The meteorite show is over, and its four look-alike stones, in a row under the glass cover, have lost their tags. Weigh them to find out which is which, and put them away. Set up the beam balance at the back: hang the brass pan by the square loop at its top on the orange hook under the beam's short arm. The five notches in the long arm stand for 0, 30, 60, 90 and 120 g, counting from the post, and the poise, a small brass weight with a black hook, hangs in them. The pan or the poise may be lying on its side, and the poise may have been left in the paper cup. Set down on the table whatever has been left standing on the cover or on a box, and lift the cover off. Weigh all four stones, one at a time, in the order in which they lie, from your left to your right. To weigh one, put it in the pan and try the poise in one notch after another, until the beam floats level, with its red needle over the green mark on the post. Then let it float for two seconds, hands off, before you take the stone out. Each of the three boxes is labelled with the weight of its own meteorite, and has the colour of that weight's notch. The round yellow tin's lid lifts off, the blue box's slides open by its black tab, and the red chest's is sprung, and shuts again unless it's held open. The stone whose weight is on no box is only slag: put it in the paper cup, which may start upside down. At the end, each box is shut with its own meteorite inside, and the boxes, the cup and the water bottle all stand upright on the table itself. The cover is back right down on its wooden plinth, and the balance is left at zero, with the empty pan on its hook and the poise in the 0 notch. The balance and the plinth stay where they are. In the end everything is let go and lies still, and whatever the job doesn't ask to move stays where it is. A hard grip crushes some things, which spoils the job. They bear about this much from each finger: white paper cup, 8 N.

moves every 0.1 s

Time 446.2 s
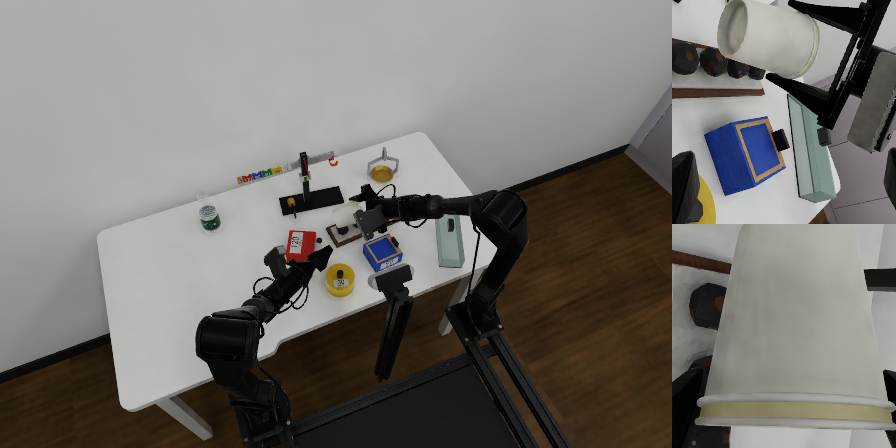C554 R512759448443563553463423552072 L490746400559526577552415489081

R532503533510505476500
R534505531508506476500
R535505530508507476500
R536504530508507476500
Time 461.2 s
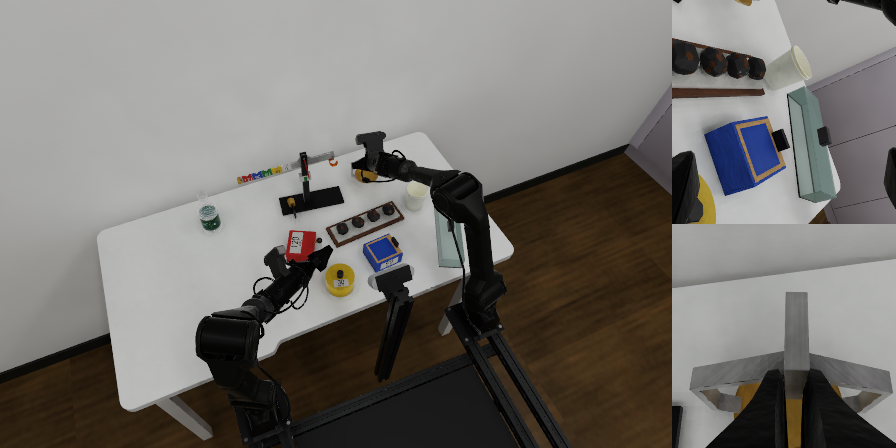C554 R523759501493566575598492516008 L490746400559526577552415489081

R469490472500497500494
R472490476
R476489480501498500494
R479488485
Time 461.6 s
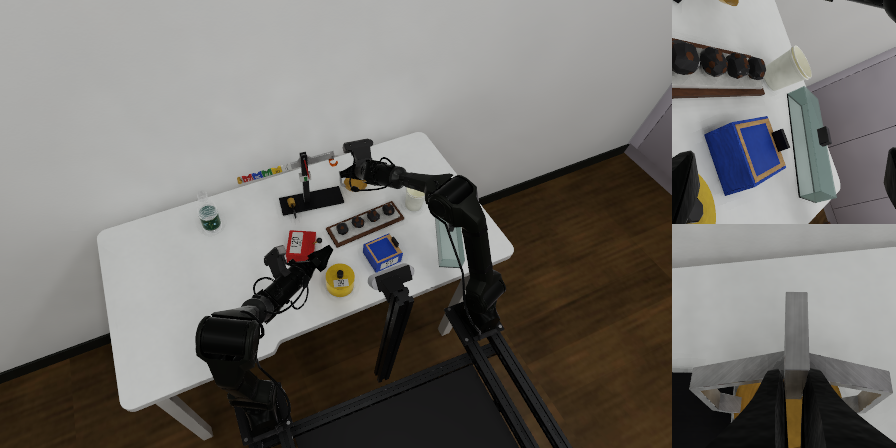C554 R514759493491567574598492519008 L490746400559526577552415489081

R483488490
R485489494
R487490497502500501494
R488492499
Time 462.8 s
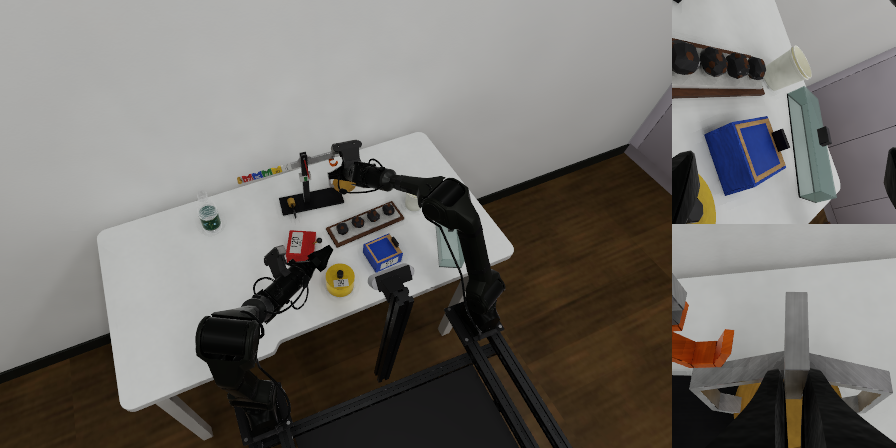C554 R505757491489566574598493520008 L490746400559526577552415489081

R498493499
R497494499
R498494499
R499495500
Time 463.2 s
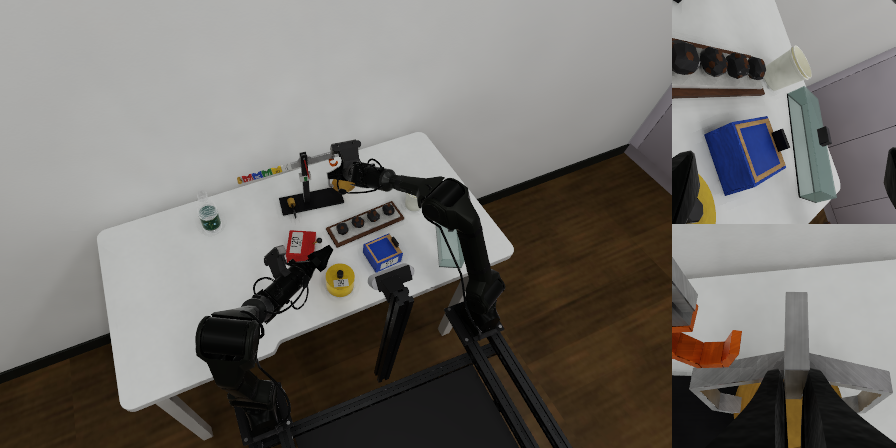C554 R505757490489566574598493520008 L490746400559526577552415489081

R500496500
R500496501
R500496500
R500497500
R500498500
R500498500
R500498500
hold
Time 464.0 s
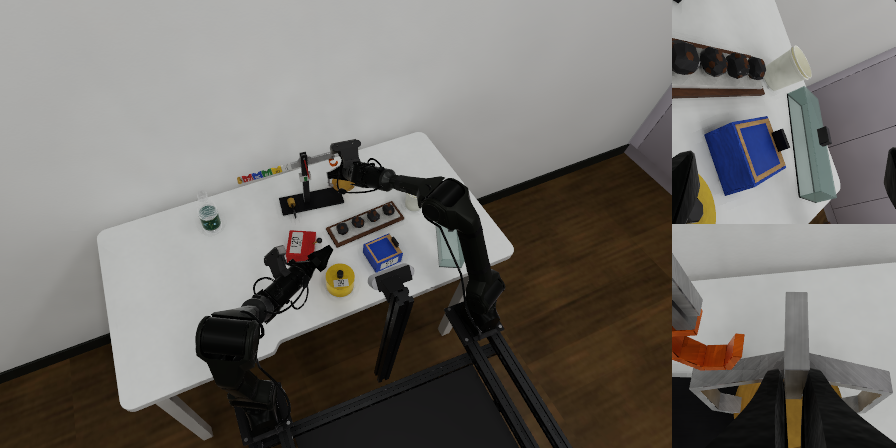C554 R505756490489565575598493520008 L490746400559526577552415489081

hold
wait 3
R495499498500500501494
R489498497501500502494
R486498496
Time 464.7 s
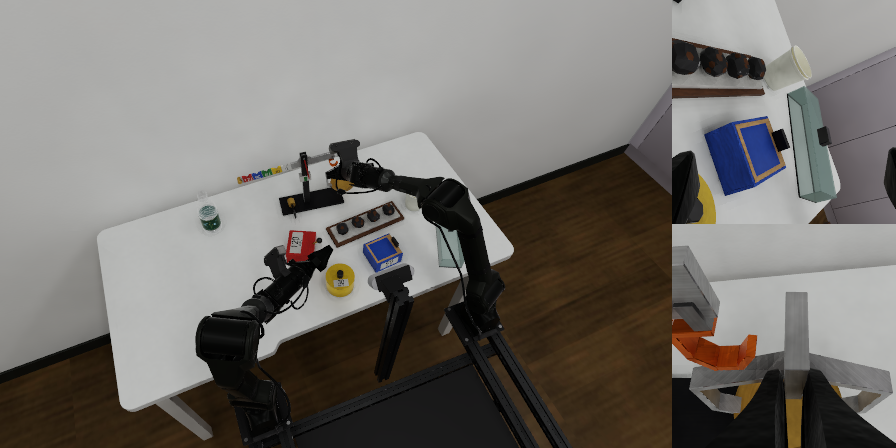C554 R503755490488565575598494521008 L490746400559526577552415489081

R484499496
R489503498
R495507500
R498507501
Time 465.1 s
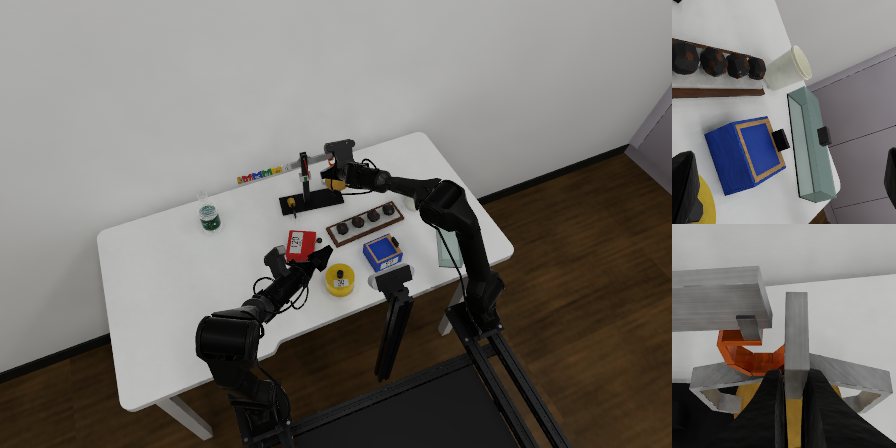C554 R500753489487564576598494521008 L490746400559526577552415489081

R500506501
R497509500
R495511499
R493512499
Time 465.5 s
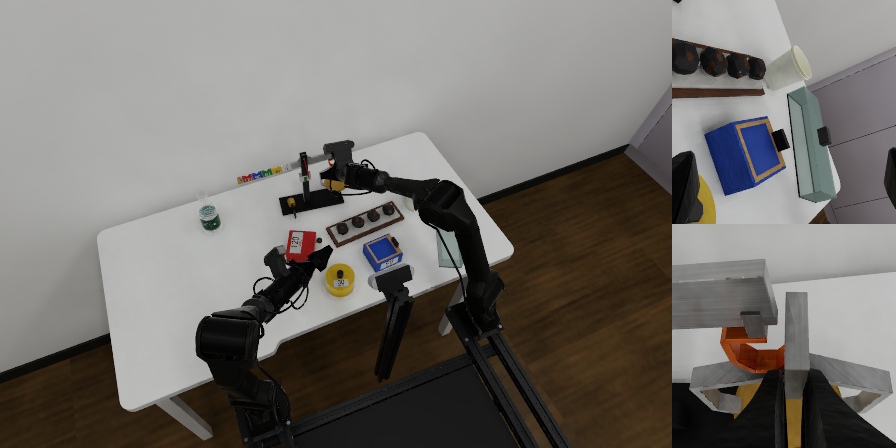C554 R499755489488564576598495521008 L490746400559526577552415489081

R492512498
R491510499
R490509499
R492510499
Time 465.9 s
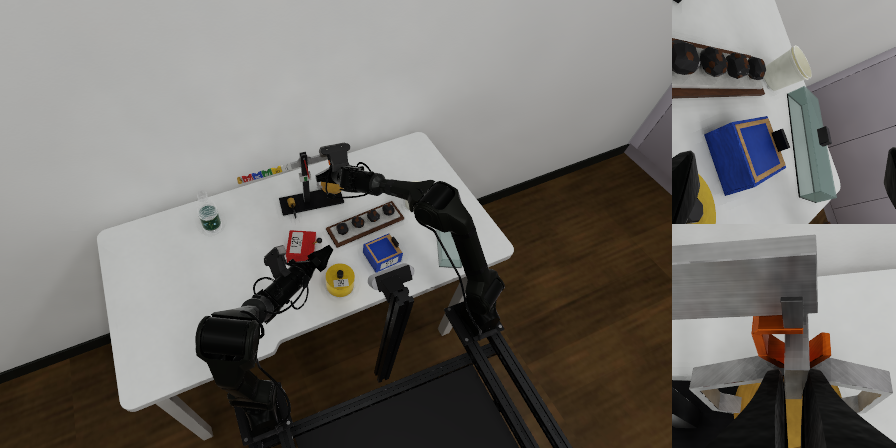C554 R496757488487564576598495521008 L490746400559526577552415489081

R495512499
R498511500
R499508501
R500506501
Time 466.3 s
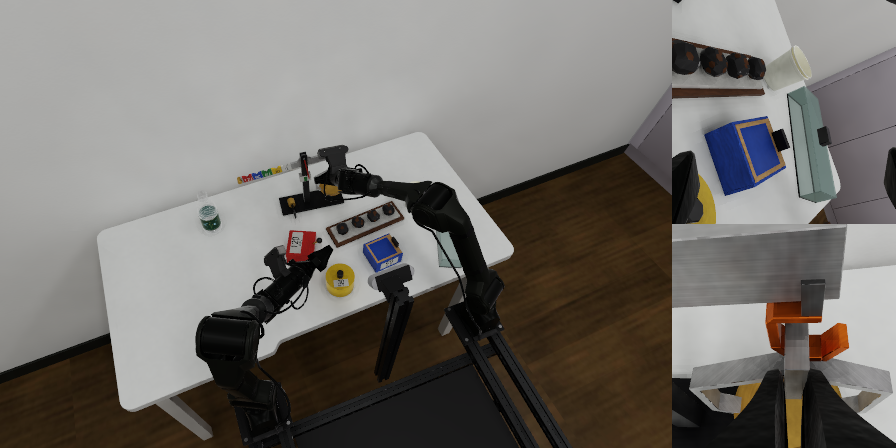C554 R495758488488564576598495520008 L490746400559526577552415489081

R499508501
R500511501
R500511501
R500512500
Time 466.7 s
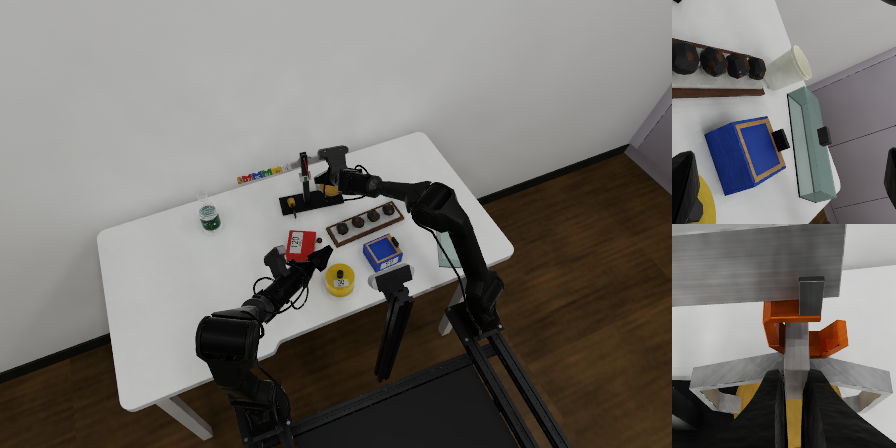C554 R495759488488563576598495520008 L490746400559526577552415489081

R500514500
R500515499
R500513499
R500511499
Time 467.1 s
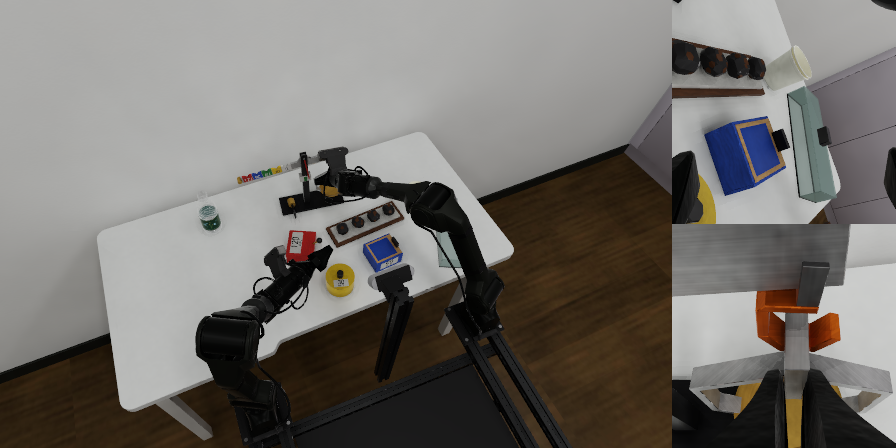C554 R495760488488563577598495520008 L490746400559526577552415489081

R500510499
R500510499
R500510499
R501509499
R501508499
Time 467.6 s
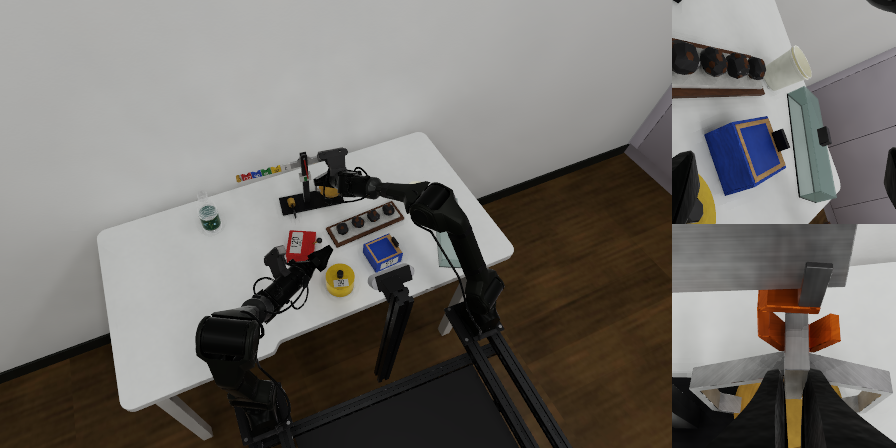C554 R495761488488563576598495520008 L490746400559526577552415489081

R502506500
R502503500
hold
hold
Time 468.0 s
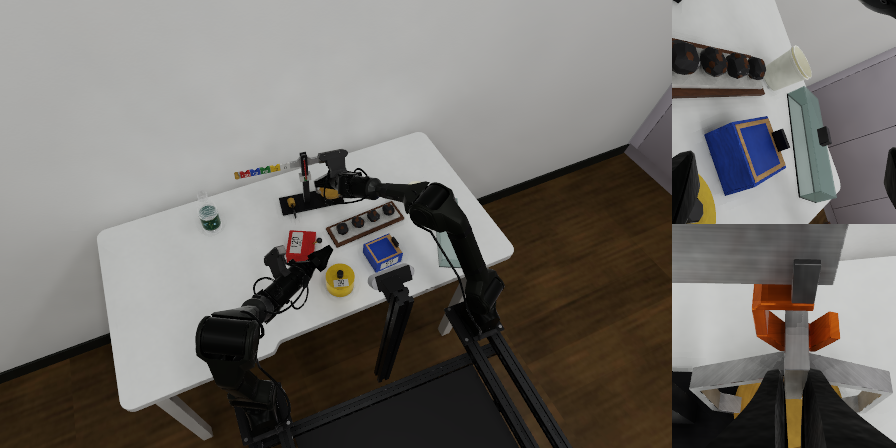C554 R495763488488564576598494521008 L490746400559526577552415489081

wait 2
R500499500500500500522
R500499500500500500522
R500499500500500500516
hold
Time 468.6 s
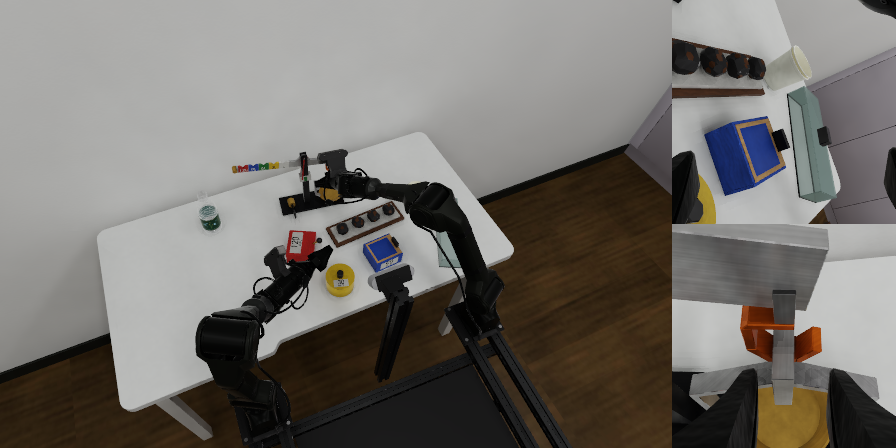C554 R495763488488564576598494521028 L490746400559526577552415489081

hold
hold
hold
R503491489
R505483479499500500500
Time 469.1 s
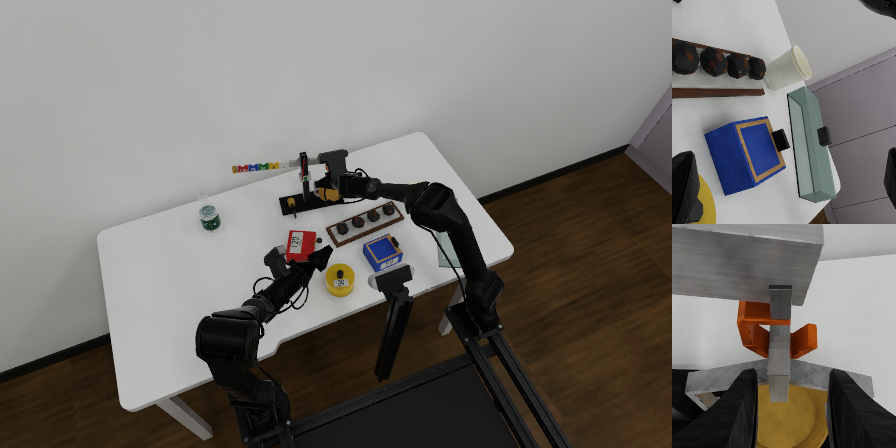C554 R495762487488564576598494521028 L490746400559526577552415489081

R498486467496495501500
R488492460492490502500
R487501463492490502500
R483506462491488503522
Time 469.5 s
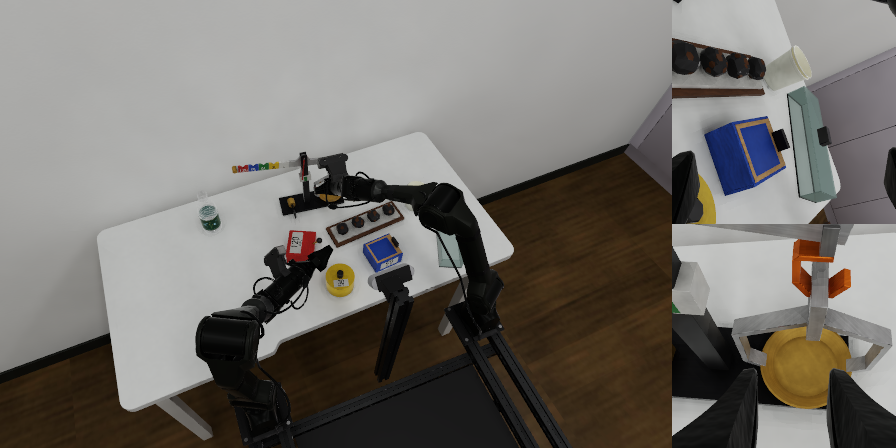C554 R493760476481569570596497528033 L490746400559526577552415489081

R480506460491486504522
R479505462491486504512
R478502460492485506500
R477501458492485507500
